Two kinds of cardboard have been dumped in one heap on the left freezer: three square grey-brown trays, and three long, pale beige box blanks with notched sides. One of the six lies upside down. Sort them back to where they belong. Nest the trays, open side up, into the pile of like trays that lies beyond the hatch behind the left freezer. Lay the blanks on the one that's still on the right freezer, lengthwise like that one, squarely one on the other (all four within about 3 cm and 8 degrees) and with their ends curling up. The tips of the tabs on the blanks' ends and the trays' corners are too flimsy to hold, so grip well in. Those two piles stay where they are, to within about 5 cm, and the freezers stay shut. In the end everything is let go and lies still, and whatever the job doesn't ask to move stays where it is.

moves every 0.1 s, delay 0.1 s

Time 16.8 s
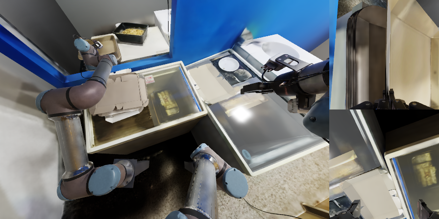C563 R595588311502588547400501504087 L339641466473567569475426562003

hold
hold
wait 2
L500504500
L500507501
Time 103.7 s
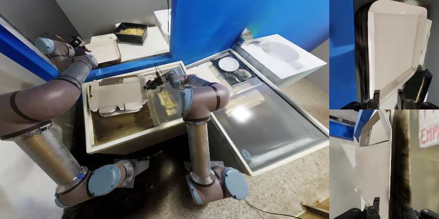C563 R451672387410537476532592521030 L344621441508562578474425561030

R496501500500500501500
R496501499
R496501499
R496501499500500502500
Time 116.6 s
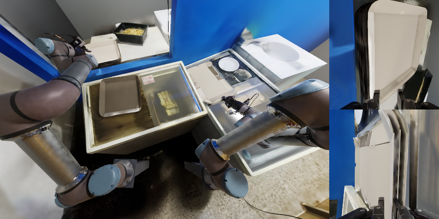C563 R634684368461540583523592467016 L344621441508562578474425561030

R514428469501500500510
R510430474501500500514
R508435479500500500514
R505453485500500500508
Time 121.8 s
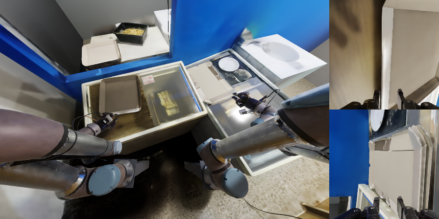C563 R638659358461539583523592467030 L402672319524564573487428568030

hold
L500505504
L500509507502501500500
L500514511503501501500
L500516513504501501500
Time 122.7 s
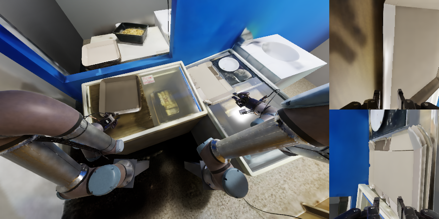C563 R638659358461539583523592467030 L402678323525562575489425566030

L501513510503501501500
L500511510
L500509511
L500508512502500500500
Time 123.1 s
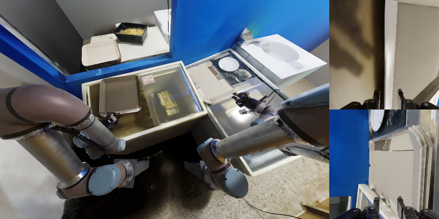C563 R638659358461539583523592467030 L402682326525560576490424564030

L500507512
L501506512
L501506511
L501505510
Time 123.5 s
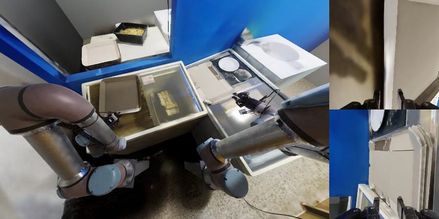C563 R638659358461539583523592467030 L402683329525559577490423563030

L500505509501500501500
L500503508502500501487
L500502508503500501487
L500501507504500501487
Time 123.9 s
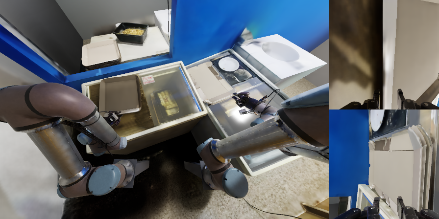C563 R638659358461539583523592467030 L403684331525559577490422562029

L500500507504500501490
L500499506504500501500
L500499506503500501500
L499499506503500500500
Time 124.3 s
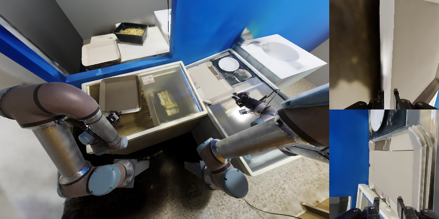C563 R638659358461539583523592467030 L403684332524556579491420560017

L499500505
L499500505503500500500
L500500505
L500499505503500501500
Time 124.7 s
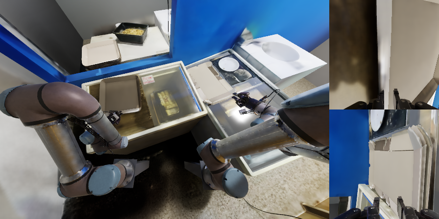C563 R638659358461539583523592467030 L403684333524555580491419558017

L500499505503501501500
L500499505503501501500
L500499504
L500500504502500500483
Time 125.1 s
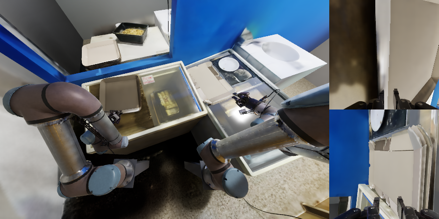C563 R638659358461539583523592467030 L403684335524553581491418556017

L499500504501500500483
L499500503501500500483
L499500503
hold
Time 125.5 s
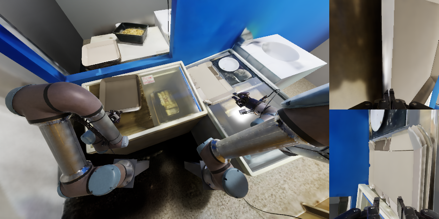C563 R638659358461539583523592467030 L403684335524552582492417555003

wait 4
L501489500501500500497
L501478499502499501497
L500457500503499501497
L499440501504498501497
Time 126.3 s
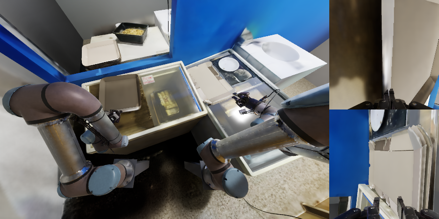C563 R638659358461539583523592467030 L402681336524551583492416554003

L496426506502498500497
L494417509500497499497
L492414513498496499497
L490414515497495498497
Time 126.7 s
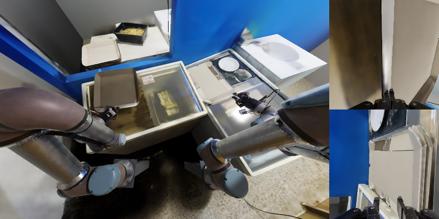C563 R638659358461539583523592467030 L402664338523550584491416553003

L490424514497495498497
L491434513497496499497
L493454508498497499497
L496470505
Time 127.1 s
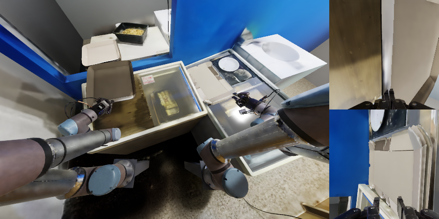C563 R638659358461539583523592467030 L400648341520552583488417555003

L497483502
L499491501
L499496501
L499498500
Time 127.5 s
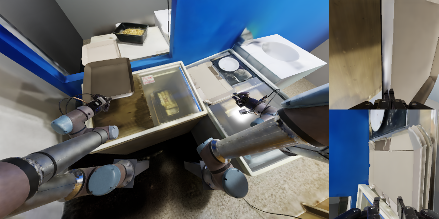C563 R638659358461539583523592467030 L399642342520552583487418555003

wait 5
L500500503
L498499509
L496497520
L492494534499500500497
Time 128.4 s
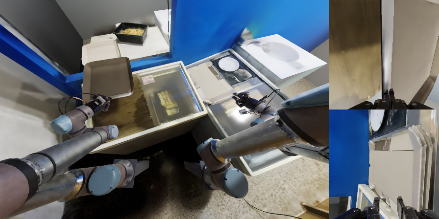C563 R638659358461539583523592467030 L398642343519552583487417555003

L489492548498499500497
L485490562
L481489575498499499497
L477488587497499499497
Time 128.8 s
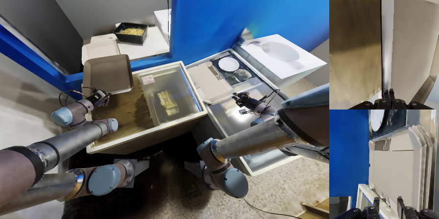C563 R638659358461539583523592467030 L396640355519553583486418556003

L472487596497498499497
L469487604497498499497
L464487610497498499497
L461488614497498498497
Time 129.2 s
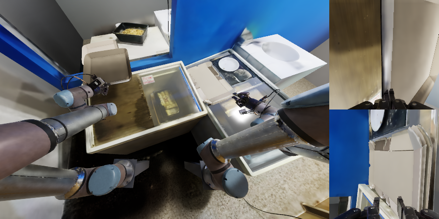C563 R638659358461539583523592467030 L389636379518555582485420557003

L457489615497498498497
L454491615497498498497
L452493613496498498497
L450495610496498498497
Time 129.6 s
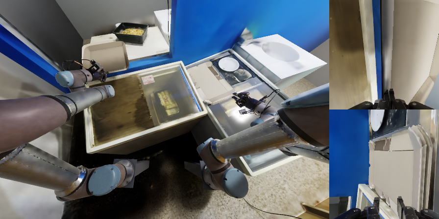C563 R638659358461539583523592467030 L380634403517556581483421559003

L449498605496498498497
L448500599496498498497
L448502592497498498497
L449504584497498498497
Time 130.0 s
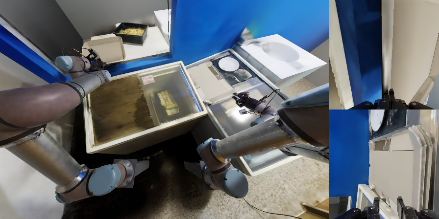C563 R638659358461539583523592467030 L367633432516559579480423561003

L450506575497498498497
L452508566497498499497
L455509557497498499497
L458510549497498499497
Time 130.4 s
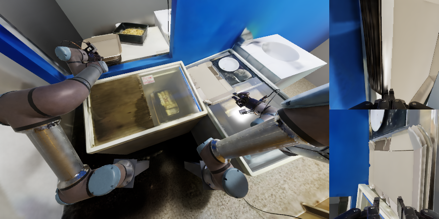C563 R638659358461539583523592468030 L357634449516560578478425562003

L462511541497498498497
L467511534497498498497
L471511527498499498497
L476510520
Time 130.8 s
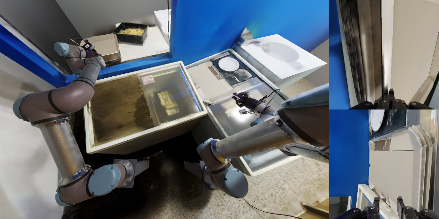C563 R638659358461539583523592468030 L347636460515562577476427564003

L481508515
L487506510
L492504506
L496503503
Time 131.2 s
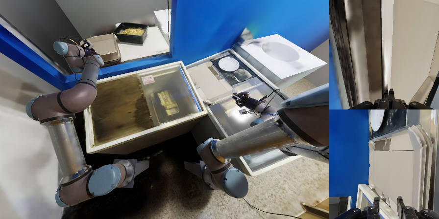C563 R638659358461539583523592468030 L342637464515562577475427564003

L498503502
L500502501
L500502501
hold
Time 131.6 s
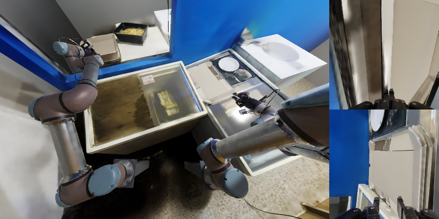C563 R638659358461539583523592468030 L341638464515562577475427564003

hold
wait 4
L500504500500499500497
L499508500
L499511500
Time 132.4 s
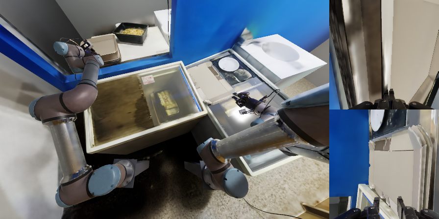C563 R639659358461539583523592468030 L341639464515562577475428564003

L498513500
L498514501500499501497
L498515501
L498514501
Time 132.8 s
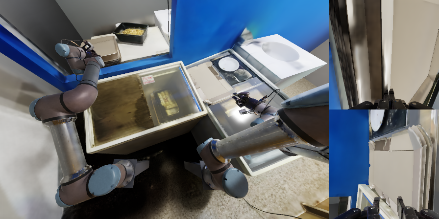C563 R639659358461539583523592468030 L341642464515562577475427564003

L499513501
L499512501
L500509501
L500508500
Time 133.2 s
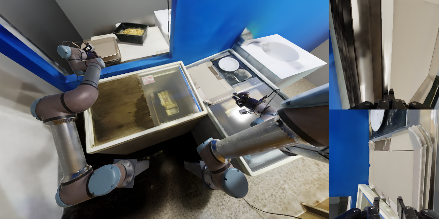C563 R639659358461539583523592468030 L340644465514562577475427564003

L500507500
L500508500
L500508500
L500508500
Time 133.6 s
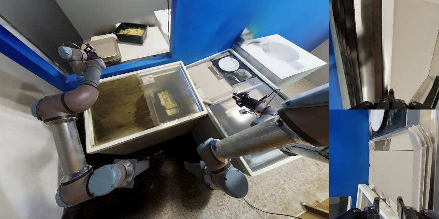C563 R639659358461539583523592468030 L340645465514562577475427564003

L500507500
L500507500
L500506500
L500506500
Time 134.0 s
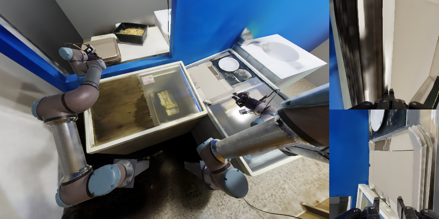C563 R639659358461539583523592467030 L340647465514562577475427564003

L500506500
L500506500
L500506500
L500506500
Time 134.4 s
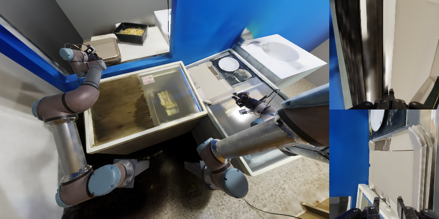C563 R639659358461539583523592468030 L340648465514562577475427564003

L500506500
L500506500
L500505500
L500504500
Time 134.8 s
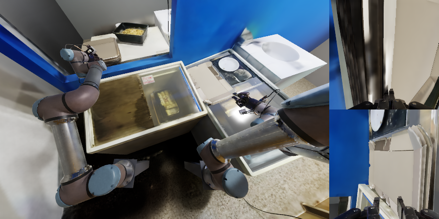C563 R639659358461539583523592467030 L340649465514562577475427564003

L500503500
L500503500
L500502500
L500502500
hold
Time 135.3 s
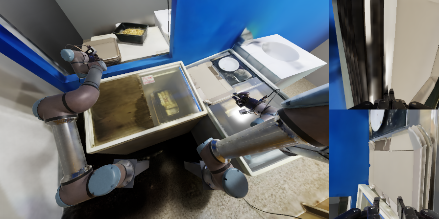C563 R639659358461539583523592467030 L340650465514562577475427564003

hold
L500501500500499500514
L499500501501499500513
L499500500501499500513
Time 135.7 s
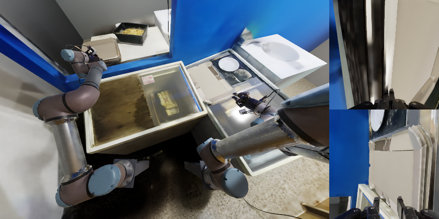C563 R639659358461539583523592467030 L340650464514563577475427564003

L499499500501499500513
L499494493
L498488487
L497482479
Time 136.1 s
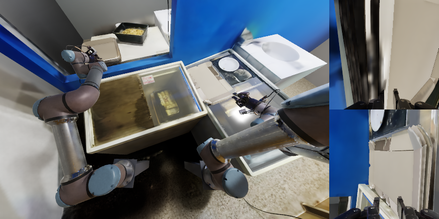C563 R639659358461539583523592467030 L340650464513562577474427563016

L496475474
L498468470
L501462468
L506452464500501500507
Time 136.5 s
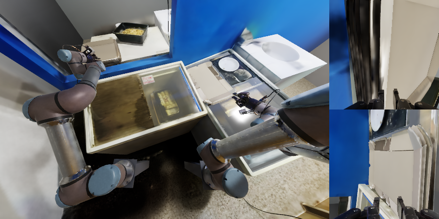C563 R639659358461539583523592467030 L339645458513562577474427563016

L509443460500501500507
L512438457500501500512
L514435456500501500512
L513442461501500500507
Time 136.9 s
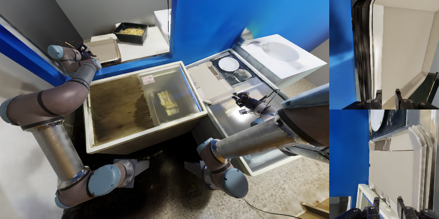C563 R639659358461539583523592467030 L341634450513562577474427564023

L511449466501500500506
L508464476
L505476485
L502485491
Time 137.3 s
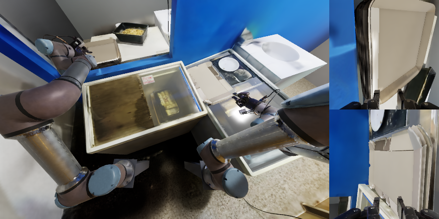C563 R639659358461539583523592467030 L344622441513562577474427563030

L501491495
L500494497
L500495498
L500496499
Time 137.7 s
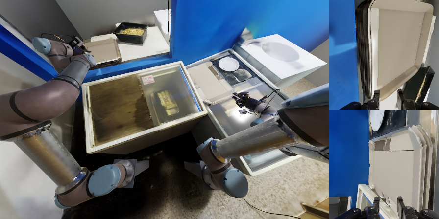C563 R639659358461539583523592467030 L344620440513562577474427563030

L500497500
hold
hold
hold
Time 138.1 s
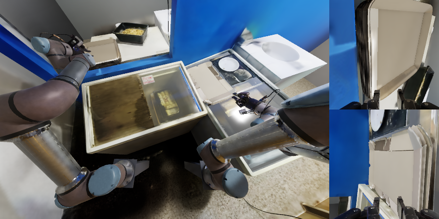C563 R639659358461539583523592467030 L344620440513562577474427563030

hold
hold
hold
hold
L500502500
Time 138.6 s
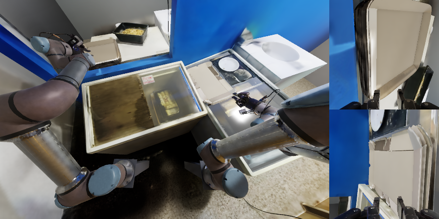C563 R639659358461539583523592467030 L344619440513562578474427563030

L500502500
L500502500
hold
hold
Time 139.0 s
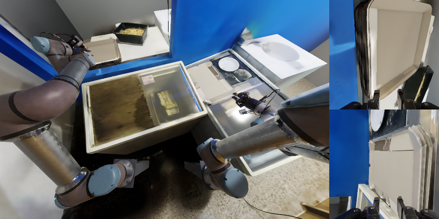C563 R639659358461539583523592467030 L344619440513562578474427563030

hold
hold
hold
hold
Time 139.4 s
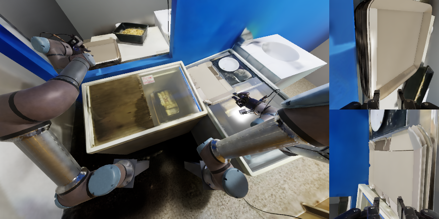C563 R639659358461539583523592467030 L344619440513562577474427563030

done
